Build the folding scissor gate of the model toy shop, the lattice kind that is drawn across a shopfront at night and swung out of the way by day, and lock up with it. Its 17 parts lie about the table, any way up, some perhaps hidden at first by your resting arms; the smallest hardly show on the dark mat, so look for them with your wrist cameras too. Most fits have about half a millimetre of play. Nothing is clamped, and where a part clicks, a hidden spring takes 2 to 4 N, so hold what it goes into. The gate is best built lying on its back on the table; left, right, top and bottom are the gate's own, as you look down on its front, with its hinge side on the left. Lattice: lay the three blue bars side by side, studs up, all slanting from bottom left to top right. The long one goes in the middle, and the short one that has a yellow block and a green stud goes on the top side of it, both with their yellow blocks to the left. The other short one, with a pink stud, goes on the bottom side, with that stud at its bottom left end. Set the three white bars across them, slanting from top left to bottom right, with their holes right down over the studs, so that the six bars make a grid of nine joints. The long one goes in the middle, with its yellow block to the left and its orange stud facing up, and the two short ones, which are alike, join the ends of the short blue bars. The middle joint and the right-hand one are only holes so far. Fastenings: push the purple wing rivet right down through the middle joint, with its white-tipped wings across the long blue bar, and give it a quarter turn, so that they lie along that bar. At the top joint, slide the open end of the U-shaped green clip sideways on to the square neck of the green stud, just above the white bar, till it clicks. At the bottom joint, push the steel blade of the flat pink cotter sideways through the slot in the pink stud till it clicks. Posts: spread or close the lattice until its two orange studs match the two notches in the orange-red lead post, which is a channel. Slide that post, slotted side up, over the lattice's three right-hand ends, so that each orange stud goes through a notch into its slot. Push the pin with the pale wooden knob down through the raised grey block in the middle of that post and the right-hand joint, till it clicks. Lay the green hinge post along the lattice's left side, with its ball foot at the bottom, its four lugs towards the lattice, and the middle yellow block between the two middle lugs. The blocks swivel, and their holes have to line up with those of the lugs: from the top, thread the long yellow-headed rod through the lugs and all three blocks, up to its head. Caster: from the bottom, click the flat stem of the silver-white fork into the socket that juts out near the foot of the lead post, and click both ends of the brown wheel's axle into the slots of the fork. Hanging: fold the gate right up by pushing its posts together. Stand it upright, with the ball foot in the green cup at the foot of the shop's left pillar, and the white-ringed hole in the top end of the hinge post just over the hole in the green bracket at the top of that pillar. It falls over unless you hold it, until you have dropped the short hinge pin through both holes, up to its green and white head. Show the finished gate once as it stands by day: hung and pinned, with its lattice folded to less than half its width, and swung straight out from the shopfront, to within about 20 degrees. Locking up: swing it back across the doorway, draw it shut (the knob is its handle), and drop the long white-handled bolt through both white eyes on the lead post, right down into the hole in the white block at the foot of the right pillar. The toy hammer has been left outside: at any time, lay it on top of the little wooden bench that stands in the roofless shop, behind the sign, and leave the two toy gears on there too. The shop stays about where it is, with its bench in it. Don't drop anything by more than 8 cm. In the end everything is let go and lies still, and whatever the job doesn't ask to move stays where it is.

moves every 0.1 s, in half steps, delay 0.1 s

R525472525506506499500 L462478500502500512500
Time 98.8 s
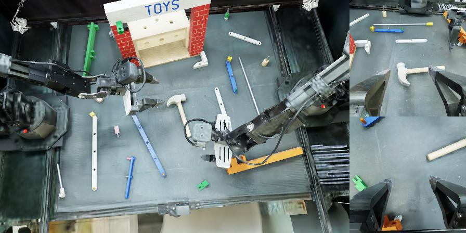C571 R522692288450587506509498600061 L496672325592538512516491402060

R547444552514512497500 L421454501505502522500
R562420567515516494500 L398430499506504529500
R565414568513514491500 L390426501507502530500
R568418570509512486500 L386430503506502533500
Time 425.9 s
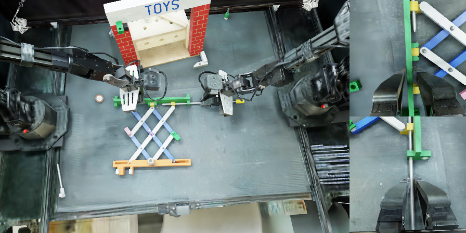C571 R522702329430571499496497600005 L477700328536593499504498400009

R479498499
R484498499
R487498500
R488498499
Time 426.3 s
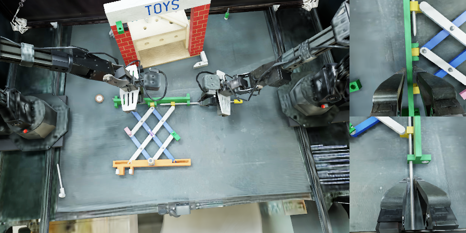C571 R520702329430571499496497600005 L477700328536593499504498400009

R488498499
R488498499
R489498501
R489498501
R488498499
R488498499
R491496500
R491498500
R491498500
R494498501
R494498501
R494498501
R494498501
R494498501
R494498501
R496500500
R494500501
R494498501
R494498501
R494496501
R496498500
R496498500501502502520
R496498500501502502520
R496498500501500502515
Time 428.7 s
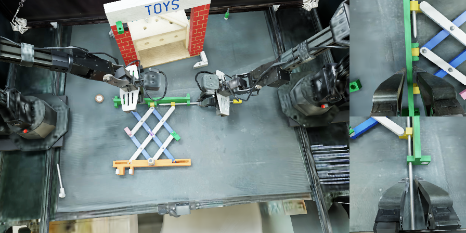C571 R520702330430571501498497600022 L477700328536593499504498400009

R494496497
R494494497
R496496497
R496496497
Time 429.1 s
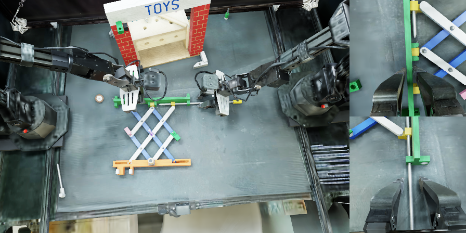C571 R520702330430571500498497600024 L477700328536593499504498400009

hold
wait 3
R520490499
R539482502
R567486503
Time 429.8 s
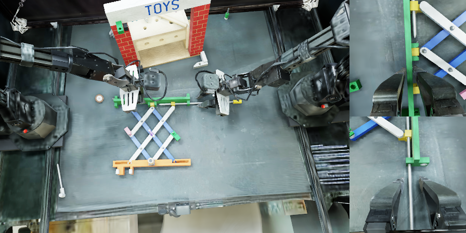C571 R521700330428570500497497600024 L477700328536593499504498400009

R583496504
R580500506
R581504507499502498507
R585506507499502498507
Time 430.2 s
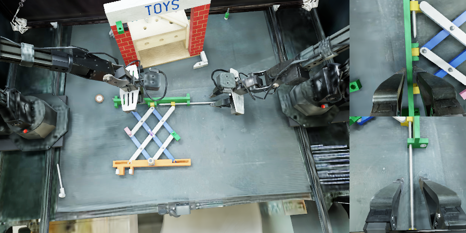C571 R534698330428570500496496600026 L477700328536593499504498400009

R588510508
R559508505
R550512505
R550514505
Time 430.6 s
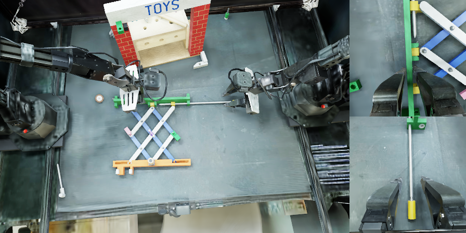C571 R544698330428569500496496600030 L477700328536593499504498400009

R551514507
R546514505498504496500
R540514504
R531512504
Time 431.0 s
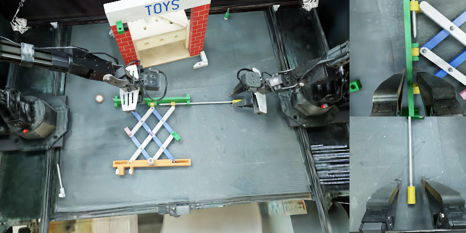C571 R550699331428569500496496600030 L477700328536593499504498400009

R527514504
R525518505
R527520504
R527522504
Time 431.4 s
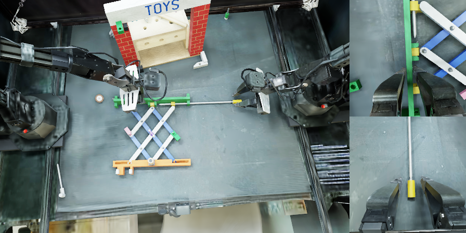C571 R552700331427569500497497600030 L477700328536593499504498400009

R527522504497502495500
R521518505
R518514504499502494500
R516512501499502494500
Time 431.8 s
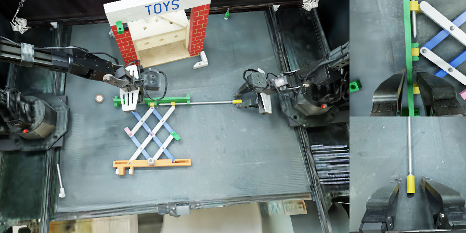C571 R553701331427569500496497600030 L477700328536593499504498400009

R516514501499502494500
R516512501
R515512499
R511508499
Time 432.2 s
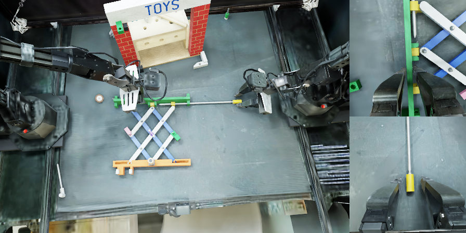C571 R555702332428570500497497600030 L477700328536593499504498400009

R506506499
R504504500
R504502498
hold
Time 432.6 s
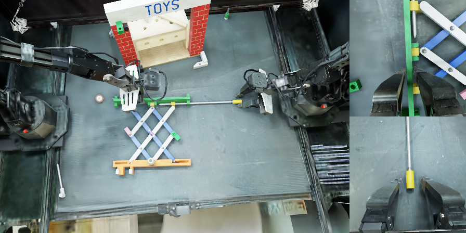C571 R555703332429570500498497600030 L477700328536593499504498400009

hold
R502502495
R501502493
R501500493500498500478
R501500497500498500478
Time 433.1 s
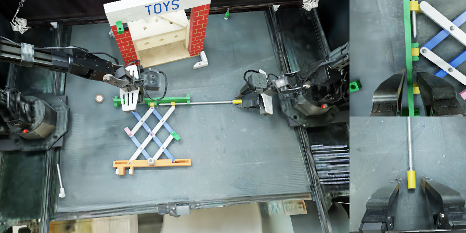C571 R555703331429570500497498600021 L477700328536593499504498400009

R500500500500500500487
hold
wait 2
R501500502500500500504
hold
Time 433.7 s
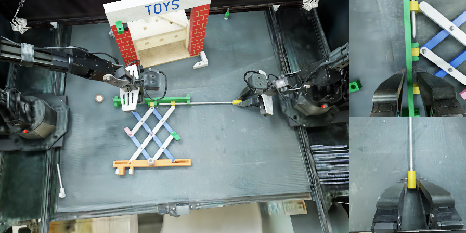C571 R555703330429570499497497600013 L477700328536593499504498400009

hold
hold
R498494501
R496490502
